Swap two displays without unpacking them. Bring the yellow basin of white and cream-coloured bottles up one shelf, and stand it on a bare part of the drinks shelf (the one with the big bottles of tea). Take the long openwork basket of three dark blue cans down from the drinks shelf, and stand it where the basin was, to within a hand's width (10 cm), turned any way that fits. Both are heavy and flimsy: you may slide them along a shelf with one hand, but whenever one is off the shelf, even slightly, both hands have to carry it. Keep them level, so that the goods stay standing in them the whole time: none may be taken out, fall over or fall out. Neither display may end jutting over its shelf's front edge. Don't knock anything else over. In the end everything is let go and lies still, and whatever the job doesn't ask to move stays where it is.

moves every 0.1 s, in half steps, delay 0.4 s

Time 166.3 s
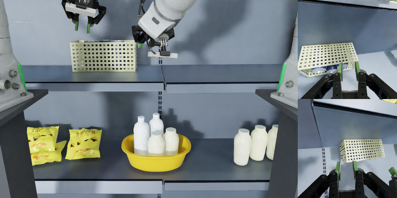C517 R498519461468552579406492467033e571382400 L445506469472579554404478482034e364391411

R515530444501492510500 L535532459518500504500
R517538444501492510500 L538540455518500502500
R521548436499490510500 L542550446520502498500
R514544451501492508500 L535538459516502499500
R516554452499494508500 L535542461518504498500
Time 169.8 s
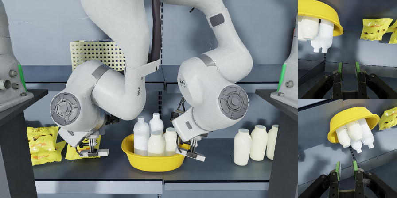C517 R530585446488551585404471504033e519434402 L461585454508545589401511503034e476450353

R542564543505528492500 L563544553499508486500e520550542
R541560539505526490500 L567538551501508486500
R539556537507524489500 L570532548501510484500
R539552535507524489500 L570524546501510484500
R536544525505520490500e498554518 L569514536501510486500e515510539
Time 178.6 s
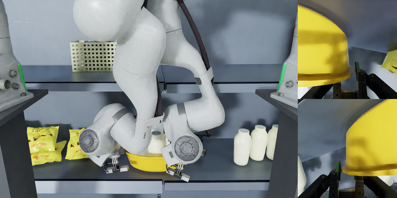C517 R540620477517545587408476531033e521471420 L475621489522545586404525512034e482488387

hold
hold
hold
R502502500500502502467 L500502500500500500467
R502502500500502502467 L500502500500500500467
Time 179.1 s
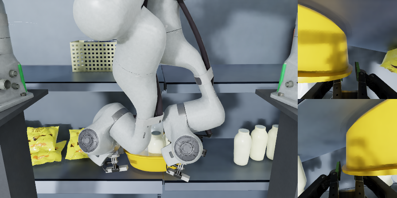C517 R540620477517545587408476531033e521471420 L475620489522545586404524512034e482487386

R502502500500502502467 L500502500500500500467
R498500502500500502483 L504500500500502500483
R496500502500500502484 L504500502500502500485
R496500502500500502484 L504500502500502500485
R496500502500500502484 L504500502500502500485
R496500502 L504500502
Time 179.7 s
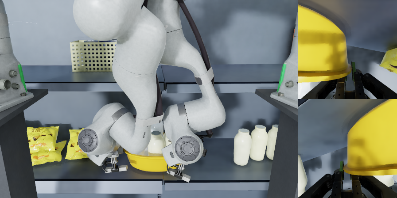C517 R541620477518546587408477531017e521471420 L474620489522545586404524512015e482487386

R496500502 L504500502
R496500502 L504500502
R496500502 L504500502
R496500502e500500500 L504500502e497506490
R496492502 L504494500
R496484502 L504486500
R496474498 L506476496
R496464494 L505466492
R497460490 L505462488
R497460492e494462497 L505462490e500482458
R497456494 L505460490
R498456502 L506460496
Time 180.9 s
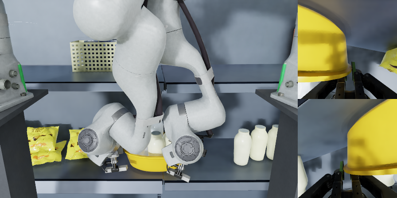C517 R541620476518546587408476531017e521471420 L474620489522545586404524512015e482487385

R499458508 L506462501
R499458512506498496490 L506462505
R499458514506498496490 L507462507
R499458516506498496490 L507464509
R499458516506498496490 L507464509
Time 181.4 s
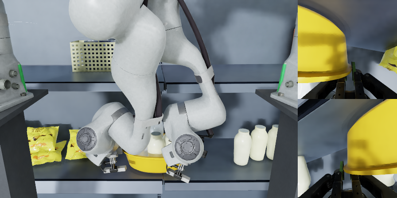C517 R540620473518548586409475533017e520470420 L474620486522547585403523513016e482487382

R499460514506498496490 L507466507
R499468512506498496490 L506474505
R497480508 L504484502
R496492504 L504496498
R496500502 L504504498
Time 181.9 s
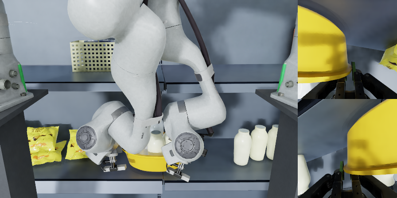C517 R541617474518547586409475532017e520468420 L474617487522546586404523513016e482486381

R496506502 L504506498
R496506502 L504506500
R496506500 L504506500
R496506500 L506506499
R496506500 L506506499
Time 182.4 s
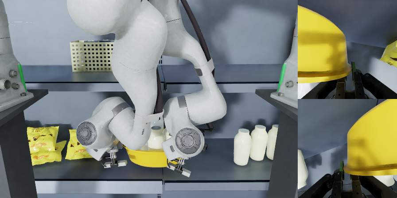C517 R541614475518546587408476531017e520465420 L474614487522546586404524512016e482484380

R496508500 L506506499
R496508500 L506506499
R496508500 L506506499
R498506502 L506504501
R498506502 L506504501
R498504504 L506504503
R498504504 L506504503
R499496486 L503496484
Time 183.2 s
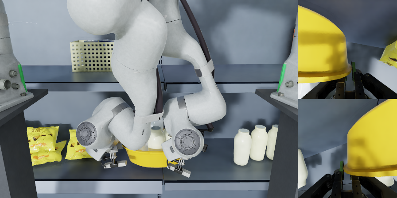C517 R541614474518545587408477531017e520465419 L474615487522546586404524512016e482484380

R499488468 L497488466500498500490
R497476442500498500490 L495478438
R494464424 L491464416
R494460426 L491458420
R493452422498496502490 L491448416504496502490
R496456448e492454481 L493452444e500448456
R495452446 L495448440506498501490e501440462
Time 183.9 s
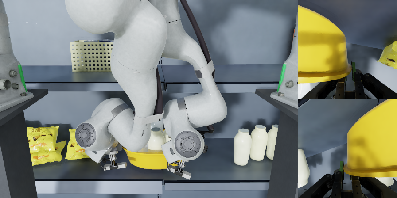C517 R540614469518544588407477530017e519465417 L474615481522547586404525511016e482482377

R497450438498500504490 L495444436506498503490
R496446424 L493440422506498503490
R495444414499498506490 L494436410506498503490
R494442410499498506490 L494434406506498503490
R494440410499498506490 L494432408506498503490
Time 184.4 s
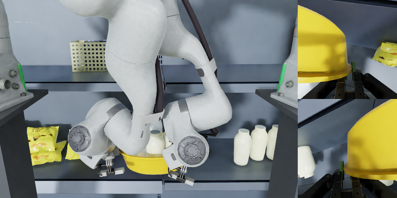C517 R539610458516544588406479528016e517462410 L472611468520548586404526508016e481475368

R496438410499500506490 L496430410506500503490
R496438412499500506490 L496430412506500503490
R496424404499500506490 L496418404506500503490
R497412396499498506490 L497406394506498503490
R499392396497500506490 L499384394506498503490
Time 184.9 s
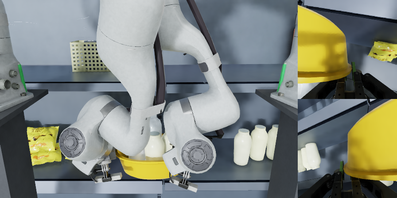C517 R538604442515544589406479526016e515457403 L470605451518548586403525506016e479465360

R499374398497500506490 L501366398506500503490
R502356409497500508490 L504348411504500504490
R505342421497500508490 L505334423
R508334433497502506490 L511326439504502504490
R511330441497504506490 L514324449504504502490
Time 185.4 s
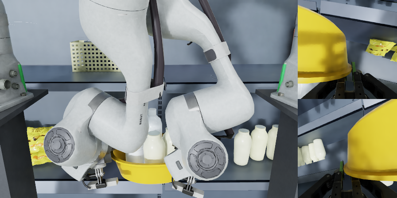C517 R537593422514543589405479525016e516448395 L470594431517547586403525505016e474448353

R514330449497504506490 L519326462504504502490
R516332456496506504490 L522328470504506502490
R522334470496508504490 L527330488504508502490
R527336482494510504490 L532332503504510502490
R530342499495512506490 L538336527504512502490
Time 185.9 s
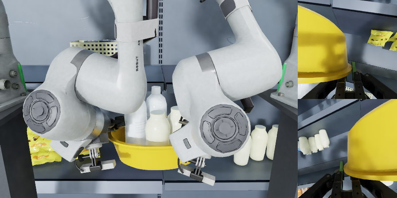C517 R540568407516543589406478527016e522427390 L473569417519547586403525508016e464421354

R535346513495514506490 L544338544504514502490
R539358531497518506490 L550350568502518502490
R540370543497520506490 L553362584502520502490
R535398555497518506490 L548388592500518502490
R527420562497516508490 L542410595500516504490
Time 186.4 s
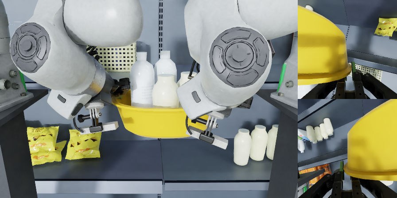C517 R545542401523543587409478535016e537404389 L479543416526546585404525515016e448396367

R524438564499514508490 L536428591502514504490
R520452567499514506490 L532442594504514502490
R518462569499514506490 L530452598504514502490
R514470565499512506490 L526460590504512502490
R510476569498514504490 L522462594502512504490
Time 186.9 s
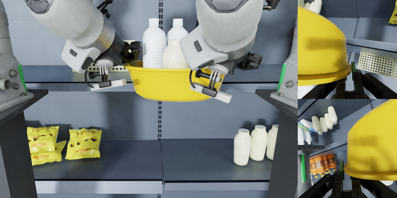C517 R551524408533544584413478545016e560386388 L488526431536547581407525526016e432382386

R506476574498514504490 L518462599504512504490
R502478572500514502490 L514462597504512504490
R499474582500512502490 L509460602504510504490
R496472591502510502490 L503456608504508504490
R494472597502508502490 L502454612506508503490
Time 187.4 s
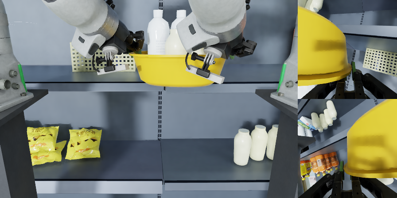C517 R553519417539545581417477552016e573381386 L492522446543547577410526534016e425380398

R497470607502506502490 L504452618506506503490
R500468612502506502490 L504450622506506503490
R502466614504506502490 L509448624506506503490
R508464620 L513446627508504503490
R515464623 L517446627508502503490
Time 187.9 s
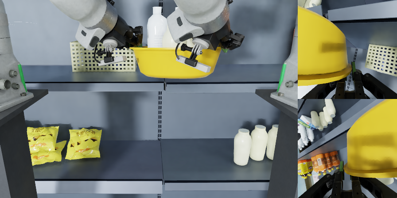C517 R551516429544546577421478557016e578380387 L491519460547547574412526539016e419379405

R517464625 L519446627508502503490
R525466626504498502490 L525450626508500503490
R533470628504496502490 L533454626508500503490
R539472625504494502490 L538460621508500503490
R551476622504494500490 L548470616508498503490
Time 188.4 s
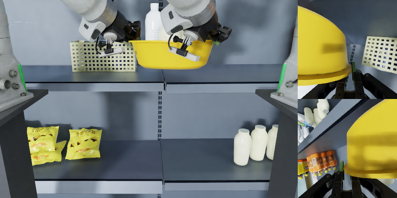C517 R549512445545546576423478559016e581379388 L490515477548548574412526540016e416379409

R558480619502492500490 L556478612506498501490
R562484615502492500490 L559482607506498501490
R572488610502492500490 L569490603506496503490
R579492606504490500490 L576494596506496503490
R580494594504492500490 L578496588506496503490
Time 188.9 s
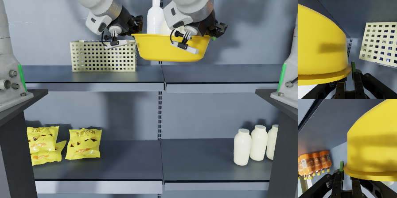C517 R552510463542546578421477556016e584378390 L492511492544547576410526536016e421380409

R586500585504492502490 L583504577506494503490
R589506579504492502490 L586510571506492505490
R580506569504492504490 L580508563506494505490e585548511
R582510563502494504490 L581514559504494506490e583550513
R579514559502494504490 L579518555504494506490
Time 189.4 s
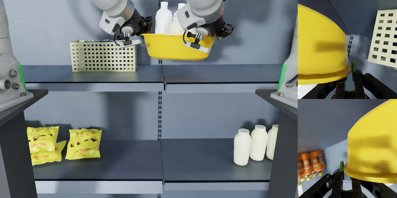C517 R562512478537546581417478551017e587378394 L500512503541547578409527531016e438385407

R560510549503496506490 L560510549504496506490
R554514542504496506490 L556512545505498508490
R549518536504498506490 L550514542505498508490
R537522531503498506490 L539518539505498508490
R528524528 L531518537505500508490
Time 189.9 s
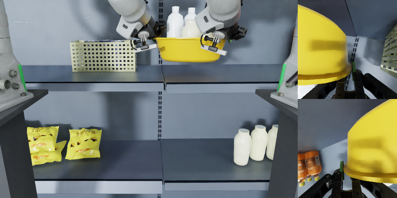C517 R575515487533546583413479546017e589378397 L511516508536546581407527526016e450392407

R520524524 L523520536505500508490
R514524527504500504490 L517520537504500506490
R510524527504500504490 L515518537504500506490
R511522529504500504490 L513516539
R510516527506500503490 L513510539
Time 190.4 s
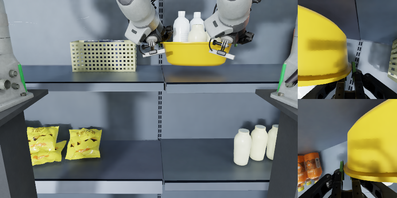C517 R580519488531546583413479544016e588378402 L516520508535547581407527525016e457396406

R510514525506500503490 L513506537
R510512525506502503490 L515506535
R510512521504502504490 L513506533
R510516521503502506490 L513508533
R510516519 L513510531
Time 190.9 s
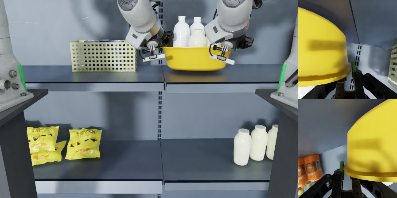C517 R580523488531546583413479544016e585380408 L516524509534547581406524525016e460399407

R510518517 L513510531
R510518517 L513510529
R510518517 L513510529
R510518517501500506517 L513510529502500500518
R507516515501500506517 L512510527502500500518
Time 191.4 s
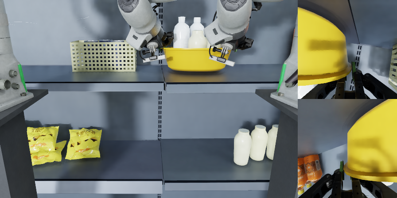C517 R580523489531545584413479544016e584380410 L516525509534547581406524525016e460399407

R507516515501500506517 L512510527502500500518
R503520510499500506510 L512512523502500500511
R494528499494498504500 L509518513
R489528491492496503500 L506520503
R487522489492496503500 L504518498
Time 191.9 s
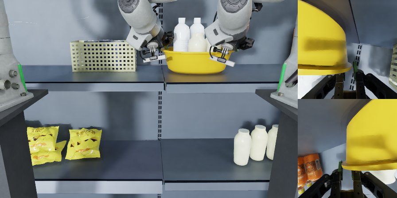C517 R582522491532542585413477544033e584381411 L516524511534545582406525525034e461400408

R487512491494496503500 L502510496
R492502495
R496496496 L500496498
R498494498 L500492498
R498492498 L498492498
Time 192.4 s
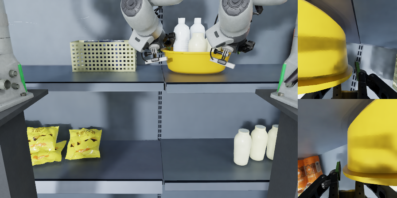C517 R582526492531545584414477545033e583382414 L518527513534545582406524526034e463402409

R500492498 L498494498
R500492498 L498494498
R502492498 L498494498
R502492500 L498494498
R502492500 L498494498
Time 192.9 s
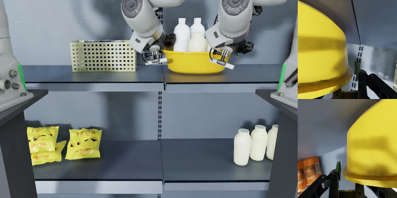C517 R581526491530546584413477544033e583382414 L518527513534545582406524526034e463403409

R502492500 L498494496
R502492498 L498494496
R502494498 L498496496
R504496496 L498498496
R504498496 L498500496
R504500496 L498500496
L496502496
L496502496
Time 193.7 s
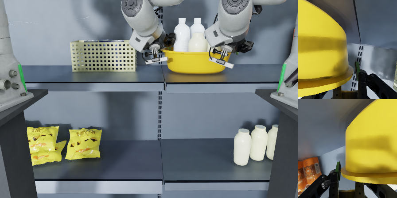C517 R581525492530545584414476544033e583381414 L518526514534545582406525525034e463402409

L496502496
L498500496
hold
hold
hold
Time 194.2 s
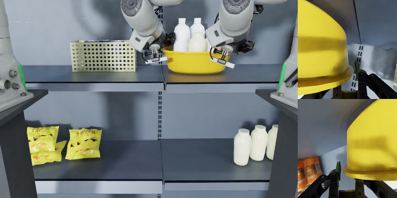C517 R581525491530545584413476544033e584381413 L518526513534546582406524525034e463402409

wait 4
R500492498 L496490498
R499484494 L494482495
R501470486 L487468489
R502460480500502498500 L485458485
R500456474500506498500 L481454484
R499454470500508496500 L478454482500500502500
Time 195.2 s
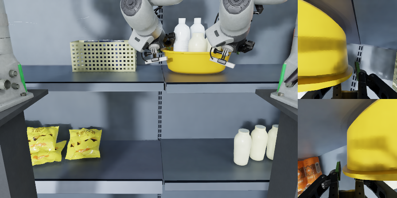C517 R581525491530545584413476544033e584381411 L517526513534546582406525525034e462401408

R491460467499512494500 L476458480502498504500
R485466465499516492500 L476460480
R474474458495518490500 L472462478504494504500
R468478455493520489500 L468462477504492504500
R452468452489518489492 L457454472508490503491
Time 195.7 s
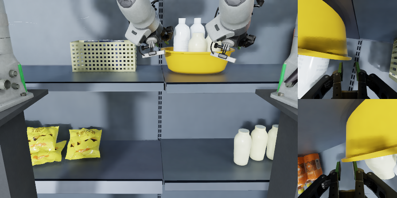C517 R581519489533545583413479545033e587379404 L514519510535545582406524526034e456396407

R438458453485516491492 L447446466510488505491
R445460467488512495492 L453452472508490503491
R440450479486502501500 L447452468506488505500
R439444487483494508500 L441450469507486507500
R433442490481490510500 L439448469509484509500
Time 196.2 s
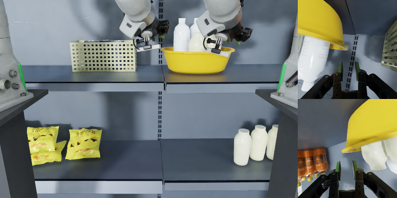C517 R576515480544547576418488556026e589378395 L509513505531544584405520524026e447390404

R426436498479482516500 L433446466509484511500
R422434505480474522500 L429446464507484513500
R440452505484478519500 L443456473505486510500
R444458507486476521500 L442456477501486510500
R442464507486470521500 L440456479501486512500
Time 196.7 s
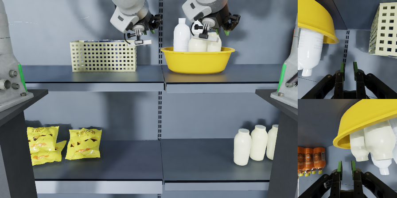C517 R564505479540555573415492552025e596378384 L499506499523541588403514519025e433383405

R437470509486462521500 L436454481501484514500
R435468518488456521500 L434454480499484514500
R436468522490456521500 L434454480497484514500
R436468526492456521500 L432454482495484514500
R434468530494456521500 L425454488493484515500
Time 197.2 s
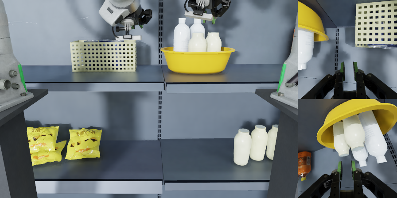C517 R551497482517566573408485535025e606380374 L488502492513541590401504513025e416379408

R432472530496456520500 L419454493491482515500
R432480526496458518500 L416458499487482513500
R430492524495464516500 L414460505483482511500
R417508521497470514500 L409468514479482508500
R405520518499474512500 L405472520474482506500
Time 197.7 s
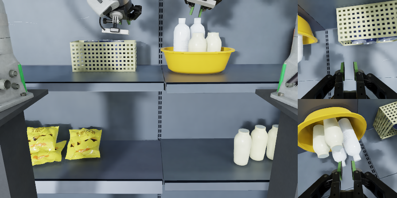C517 R539490483485568571404474504025e611380375 L476498487502545589400493506025e397380412

R393536521505484510500 L402480530474484502500
R390546525511494509500 L403490536472486498500
R396550531515500507500 L411498536474488496500
R399556535514506501500 L417506537475490492500
R403560542514512495500 L423510539481492490500
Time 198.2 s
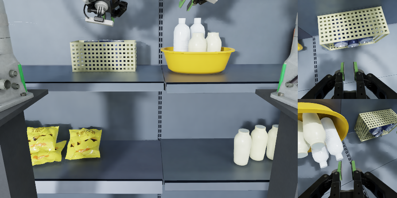C517 R528486483462564567408465482025e612379384 L461496487491556582401485499025e378385411

R402564549515516493500 L423514543483494489500
R423556539510516495500 L441504539491496491500
R419562539507520489500 L439506539497500490500
R419564543509524485500 L435508542501502488500
R419560543510524481500 L431512540503502488500
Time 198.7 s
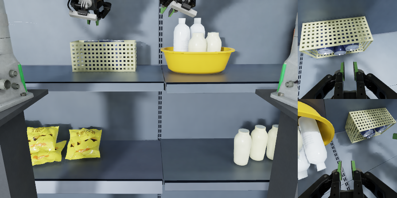C517 R513492487463555575408468478025e602378395 L447500492489568572401487497025e363391407

R417560543510522477500 L425512541505500486500
R425560543508522477500 L429506538509500485500
R435556542508520477500 L433502536509500485500
R453548534505516484500 L448494529507496487500
R460544527505514486500 L452492526509494489500
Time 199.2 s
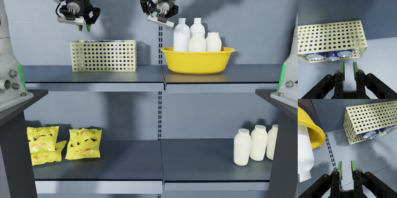C517 R501497492475551582404476486025e585379402 L438506495496571571400493501025e357394402

R468540523503514486500 L454490526509494491500e495504466
R470536521505514486500 L454494526509494491500e499500468
R471536517503514486500 L450494524509494491500
R477536514503512490500 L452494524507492493500
R479538512501512490500 L452494522506492496500
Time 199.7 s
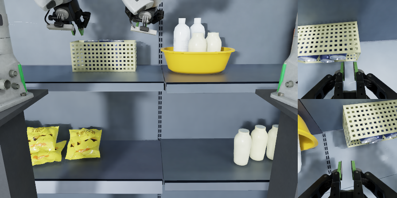C517 R493502496486550586401485492025e571383406 L433509497503569573400499505025e352398398

R479538512501512490500 L454494522506494496500e508492475
R479538510503512488500 L452494522508494495500e508494473
R477538508503512488500 L448496523508492495500
R483538508501510490500 L450496522506492497500
R486536505501510492500 L454494522504490498500
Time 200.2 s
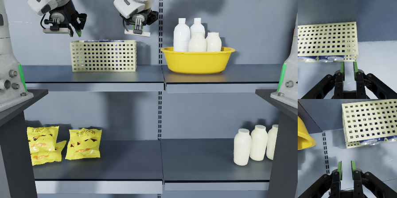C517 R490503498491549587401490495025e566385408 L431510497507567574400502507025e351399396

R493532507499508494500 L460492524502490500500
R494528504499508494500 L460490524502490500500
R494528504499508494500 L462490523504490500500
R494528504500508496500 L460490524504490500500
R494526503502506496500 L464490523504492500500
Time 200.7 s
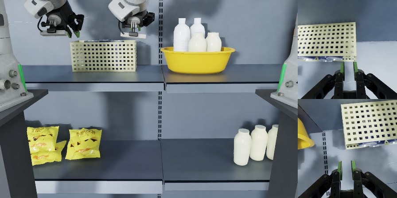C517 R487504498494548587400493497025e563386408 L429511497509565575400504508025e350399394

R494522503 L474492520502494500500
R496514502 L487492515
R498504502 L497496510
R502496502 L502500504
R504492502 L504502500
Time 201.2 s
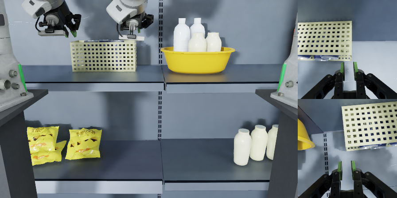C517 R487507499498548588400496500025e560388409 L425510498506565576400505504025e350399393

R506492499 L504502500
R506492499 L504502500
R506494497 L502504500
R506494497 L502504500
R504494496 L502504500
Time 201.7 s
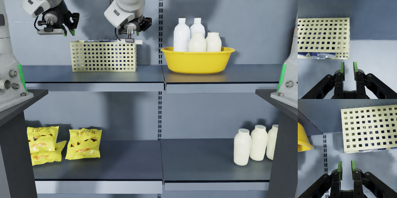C517 R486509499499548588400497501025e558389410 L424509500507564576400506504025e351399392

R504494496
R504494496
R504498496
R506500496
R504502496
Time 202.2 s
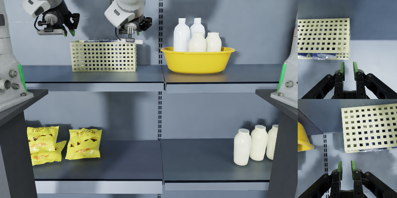C517 R486508500499548588400496501025e558389410 L424510499506564576400505504025e351398392

R502502498
hold
hold
hold
R493508517 L499508514
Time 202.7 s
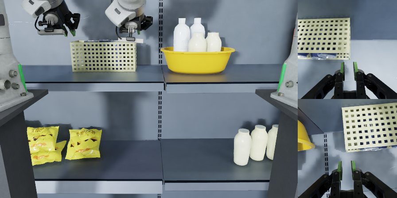C517 R487508499499548588400496501025e559389409 L425509500506564576400505504025e352398393

R491516533 L503514530
R488524551 L502526548502500500500
R481532564 L503532558
R479534560 L500528548
R477544556 L497530538
R478548548 L495530531504500506500
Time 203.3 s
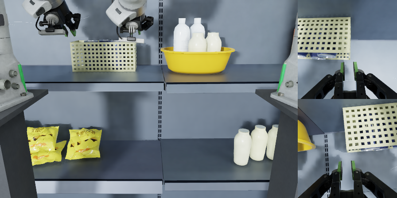C517 R488508500499549587400496502025e558389410 L425510502507565576400506504025e352398397

R477544538 L492526521504500506500
R479542534 L493526517
R480540530 L495524512
R482538530 L493524511
R482534528 L493520509
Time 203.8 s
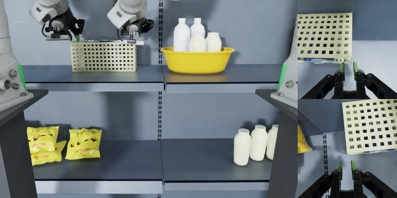C517 R488511507500549587400496503025e556391412 L426516509507564576400505504025e353399408

R486534527 L493518509
R488534525 L493518509504500500500
R490536525 L493520507
R490534525 L493518507
R488530523 L496512504
